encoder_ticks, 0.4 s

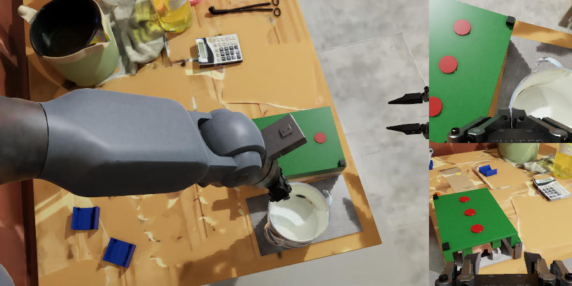R joints -117 -30 51 75 85 25 -67, 493 -288 133, 14 84 -53, 99 -17 0, 51. L joints 107 81 -73 -113 -135 26 -2, 362 -85 85, 7 -34 -94, -90 -43 9, 3. Camera 158 -8 868, 35 8 -93, 3 -100 -7
714,1706,2633,2898,3017,2332,1290,51,3268,2969,1217,763,508,2342,2025,3

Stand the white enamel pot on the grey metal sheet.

714,1706,2633,2898,3017,2332,1290,52,3300,2958,1204,765,521,2344,1997,0
